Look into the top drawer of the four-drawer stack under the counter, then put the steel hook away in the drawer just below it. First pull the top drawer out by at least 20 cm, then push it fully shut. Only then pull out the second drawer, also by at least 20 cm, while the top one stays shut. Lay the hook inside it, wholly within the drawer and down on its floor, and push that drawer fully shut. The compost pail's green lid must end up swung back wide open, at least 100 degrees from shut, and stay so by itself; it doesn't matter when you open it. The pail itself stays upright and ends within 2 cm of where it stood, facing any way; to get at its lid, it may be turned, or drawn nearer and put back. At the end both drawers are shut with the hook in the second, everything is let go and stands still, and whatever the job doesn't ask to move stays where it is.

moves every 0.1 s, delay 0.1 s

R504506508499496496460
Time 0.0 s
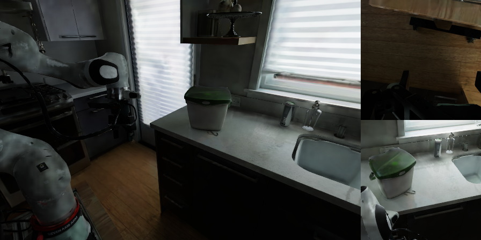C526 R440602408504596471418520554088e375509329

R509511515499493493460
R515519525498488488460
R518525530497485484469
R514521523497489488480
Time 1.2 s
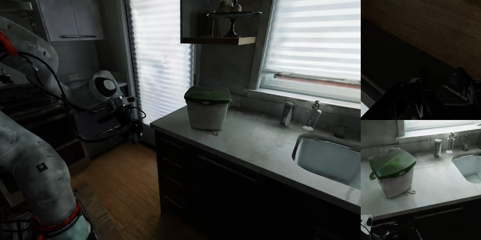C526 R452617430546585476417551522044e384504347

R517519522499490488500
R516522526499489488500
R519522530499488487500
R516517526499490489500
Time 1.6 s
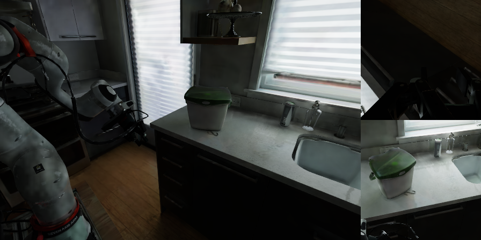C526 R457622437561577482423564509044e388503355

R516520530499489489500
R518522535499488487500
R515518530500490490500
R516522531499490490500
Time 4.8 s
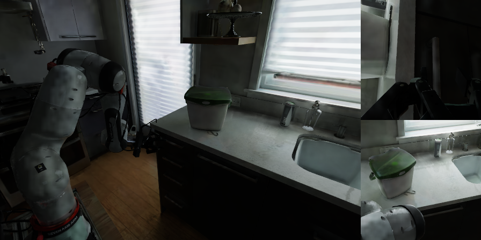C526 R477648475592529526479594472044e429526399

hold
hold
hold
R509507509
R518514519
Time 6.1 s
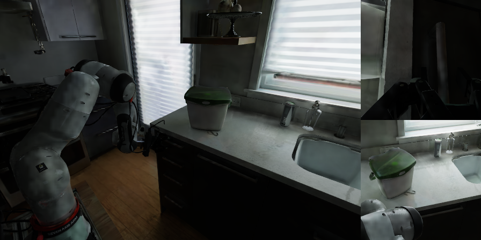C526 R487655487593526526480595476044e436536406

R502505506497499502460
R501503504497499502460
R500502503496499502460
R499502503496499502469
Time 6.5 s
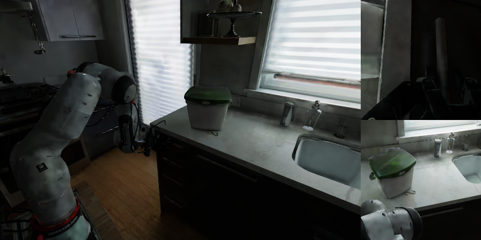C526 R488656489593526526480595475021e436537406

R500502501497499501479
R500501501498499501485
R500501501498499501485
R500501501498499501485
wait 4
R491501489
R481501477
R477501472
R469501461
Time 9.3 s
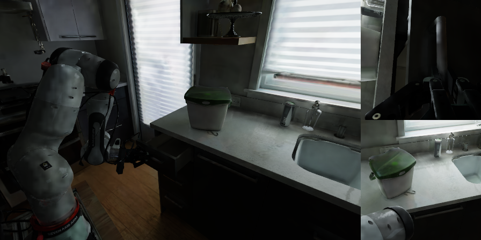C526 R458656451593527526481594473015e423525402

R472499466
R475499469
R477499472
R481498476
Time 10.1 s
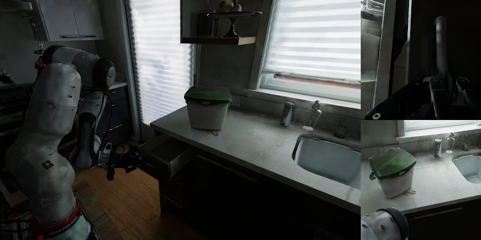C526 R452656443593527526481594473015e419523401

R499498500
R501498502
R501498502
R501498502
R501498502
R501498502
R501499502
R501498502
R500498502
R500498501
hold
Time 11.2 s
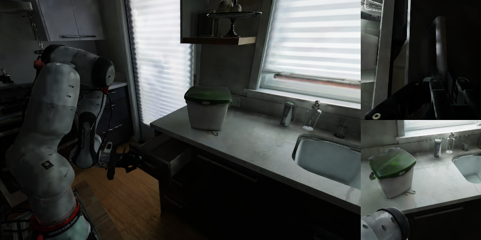C526 R453656443592528526479594473015e419523400

hold
hold
hold
hold
R509498512
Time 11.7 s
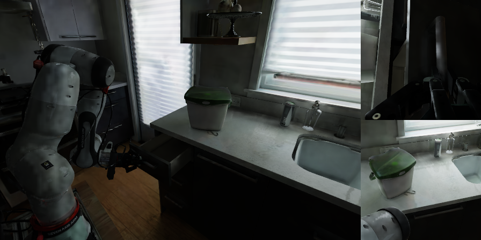C526 R453656443592529526479594473015e419522400

R518498524
R522498529
R529498538
R532498542
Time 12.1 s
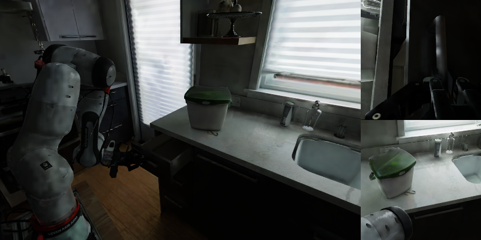C526 R457656448592530527478593472015e421523400

R535498545
R528498536
R528498537501501497490
R529498538501501497490
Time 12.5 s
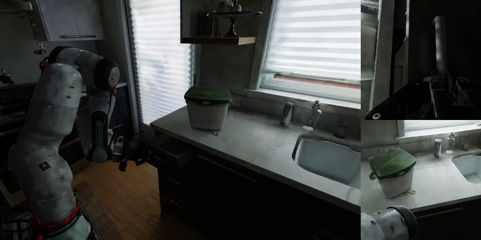C526 R464656458591530527477593472015e425524400

R532498542501501497490
R527498535501501497490
R529498537501501497490
R530498539501501497490
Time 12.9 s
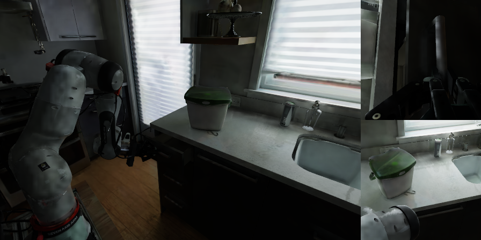C526 R471656467591531527477593472015e428527401

R533498543501501497490
R527498535501501497490
R529498537501501497490
R530498539501501497490
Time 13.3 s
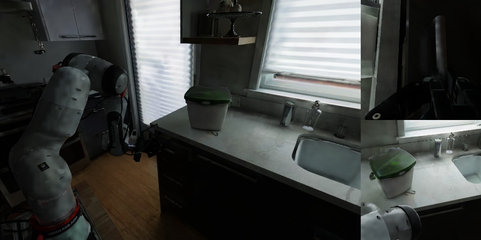C526 R478656476591531527477593472015e430530403

R524498531501501497490
R522498528501501497490
R519498525501501497490
R517498522501501497490
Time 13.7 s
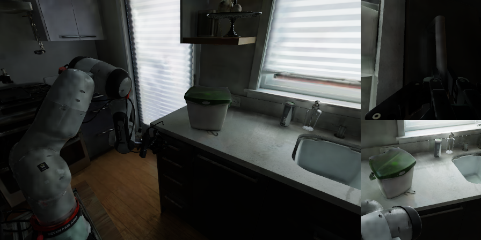C526 R484656484591531526477593472015e433533404

R516498521501501497490
R515498519501501497490
R514499518501501497490
R513499517501501497490
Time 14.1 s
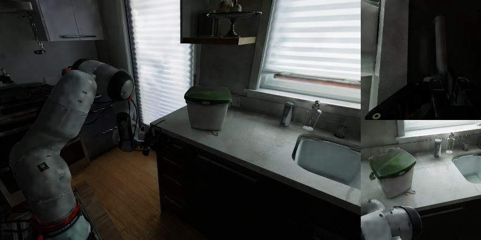C526 R487656487591531526477593471015e434534405

R513499517501501497490
R512499516501500497490
R512499516501500497490
R512499516501500497490
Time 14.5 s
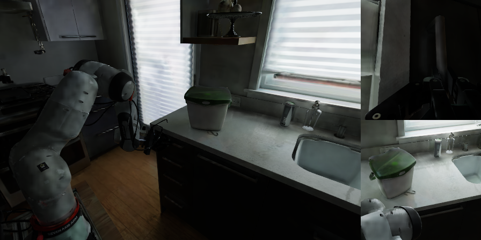C526 R488656489591531526477593471015e434535406

R512499516501500497490
R507499509501500497529
R502498503501500497529
R498498498501500497528
R493502489501501497519
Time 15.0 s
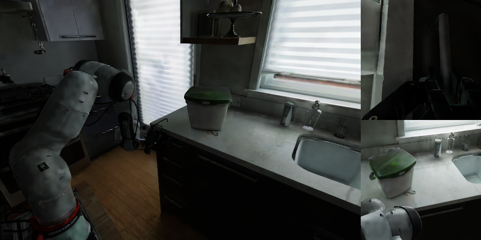C526 R488655490591530527478593472029e434535406

R486503479500502498510
R481500472
R483499473501502498500
R482499469501503498500
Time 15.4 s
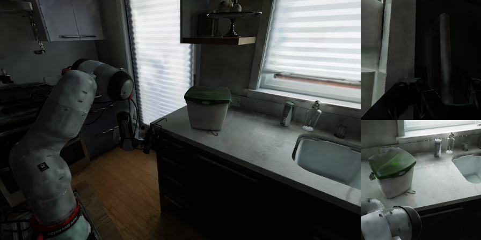C526 R485654489591530528479593471044e433533405

R483499468501504498500
R484500467502504498500
R485501469502504499500
R487501471502504499500
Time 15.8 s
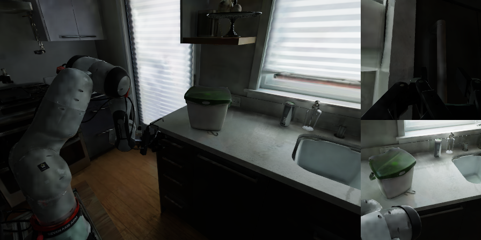C526 R482653485591529529479593471044e431531403

R489501472502504499500
R489501474502505498500
R489501474501505498500
R489502475501505499500
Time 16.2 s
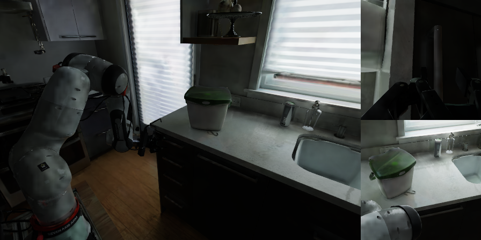C526 R480652482591529529479593471044e430529402

R491502477502504499500
R493502480502504499500
R495503481502504499500
R496504483502504499500
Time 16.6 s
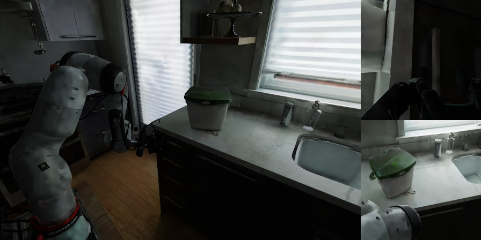C526 R479651480591530529479593470044e429528401

R496505484502504499500
R496505484502504499500
R496504486501504499500
R498503491
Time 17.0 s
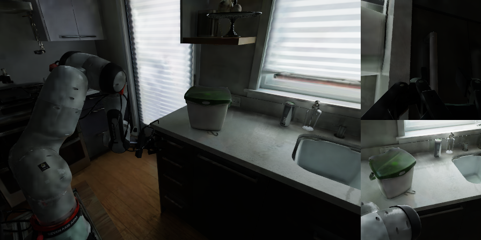C526 R478652477592529527479594472044e428527402

R500502496
R502501499
R503501500
R502501501
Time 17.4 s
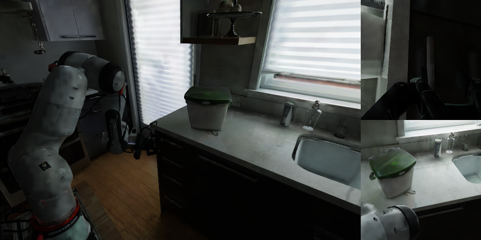C526 R477652476592528526479594473044e428528402

R501501502
R500501502
R500501502
R500501502
R500501502
R500501502
R500501502
R497515497
R493529492
R493528491
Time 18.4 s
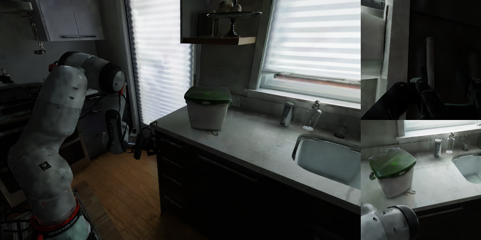C526 R477654475592529526479594473044e428529403

R494537493
R497542497
R499548501
R500541504
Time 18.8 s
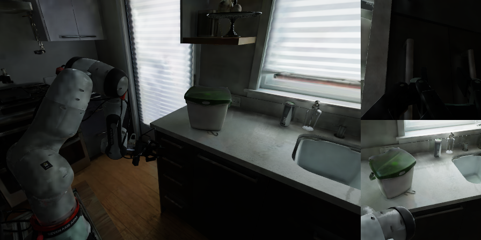C526 R475664472592529525478593472044e429535408

R500544505
R500546505
R500550505
R501541505
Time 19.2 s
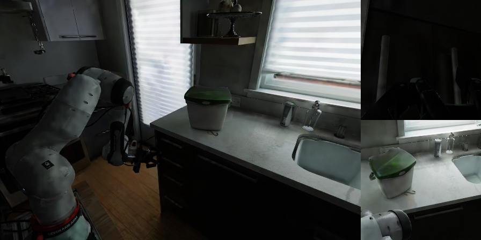C526 R475674471592529524478593472044e431543413

R505541511
R510540517
R517533526
R522528532
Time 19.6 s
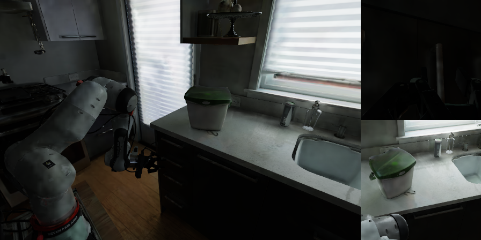C526 R477686474593529525479594472044e433554418

R525526537
R527526540
R520522531
R515520524498498500500
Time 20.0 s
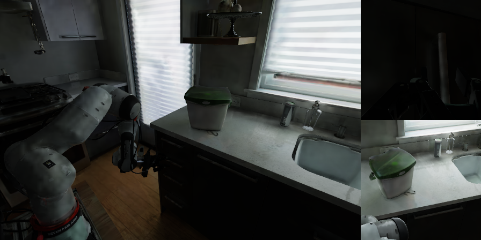C526 R485690484593527524479595475044e435561420

R511519519498497501500
R506517514498497501500
R504514510498497501500
R501511506497498501460
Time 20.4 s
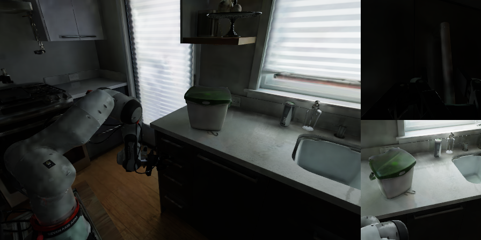C526 R488692488593527525479595475044e435565421

R500510504497498501460
R499509503497498501460
R499508503498498501469
R501504504499498500480
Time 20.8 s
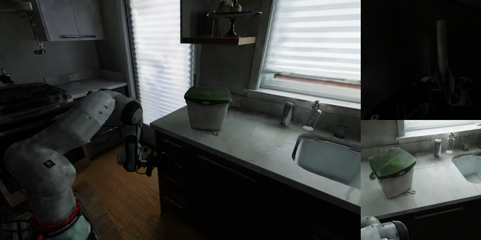C526 R487694488593528525479594474015e436566421

R501501505499498500485
R501501505499498500485
R501501505499498500485
R501501505
R501501505
R501501505
R501501505
R492501493497498502490
R483501481494497505490
R480501477494497505490
R471501466492497508490
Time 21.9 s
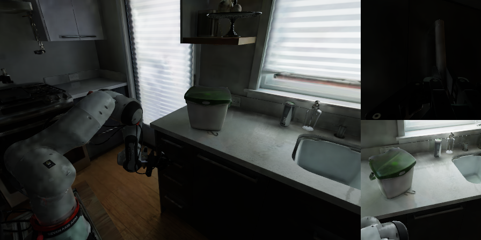C526 R487694487593529525478594472015e436565421

R463502456490497510490
R458502449489497511490
R454502444488498512490
R452502442488499513490
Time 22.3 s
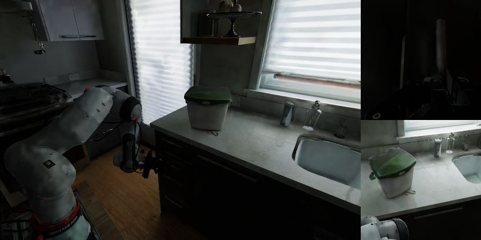C526 R481694479590534526475591465015e435560420

R451502441488499514490
R451502441488499514490
R451502441488499514490
R451502441488499514490
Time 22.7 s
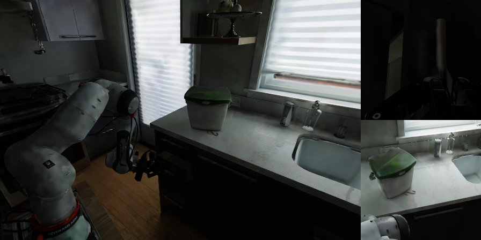C526 R473694469587542524470586458015e434553418

R451502441488499513490
R451502441488499513490
R452502442488499513490
R452502442488499514490
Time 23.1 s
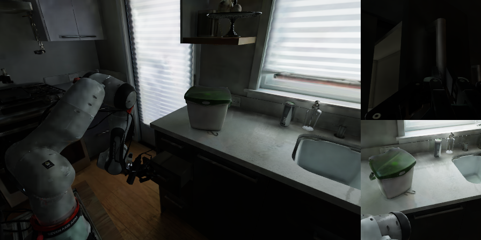C526 R462694455583552521463578450015e433546414

R452502442488499514490
R454502445489500513490
R462502455491500511490
R466502459491500510490
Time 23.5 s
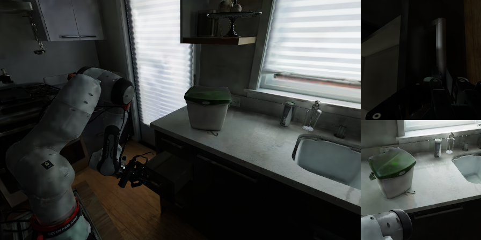C526 R453694444578560517458571443015e431541412

R469502463492500509490
R471502466493500509490
R472502468493500509490
R476502472494501508490
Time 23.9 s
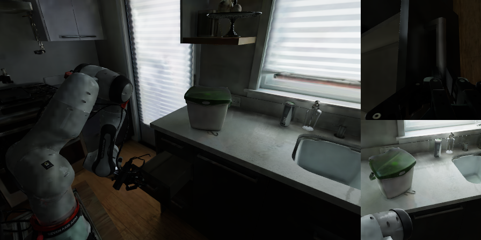C526 R449694438576563515456567440015e431539411

R482502479495501507490
R487502486496501506490
R490502490496501506490
R492502493496501505490
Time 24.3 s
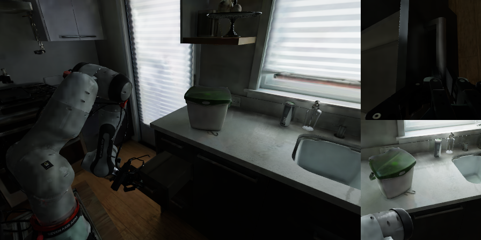C526 R448694437575565515455565439015e430538410

R494502495497501505490
R496502497497501504490
R496502497497501504490
R496502497497501504490
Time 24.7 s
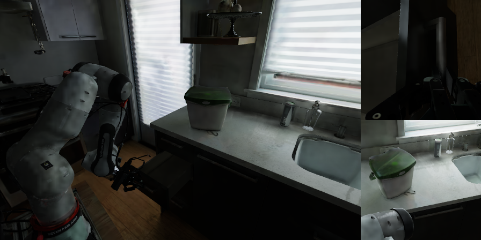C526 R448694437574565514455565438015e431537410

R496502497497501504490
R496502497498501504490
R496502497498501504490
R496502497498501504490
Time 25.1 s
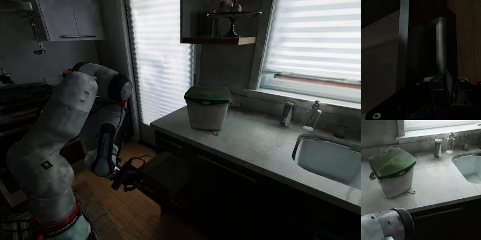C526 R448694437574566514455564438015e431537409

R496502497498501504490
R496502497498501503490
R496502497498502503490
R496502497498502503490
R496502497498501503490
R496502497499501503490
R496502497499501503490
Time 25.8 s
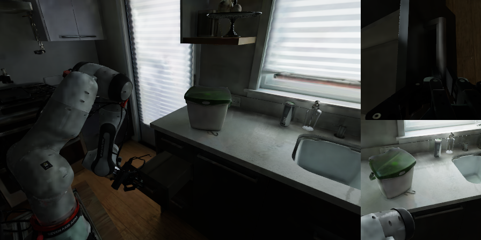C526 R448694437574566513454563438015e431537409

R496502497499501503490
R496502497499501503528
R496502497499501503528
R496502497499501503527
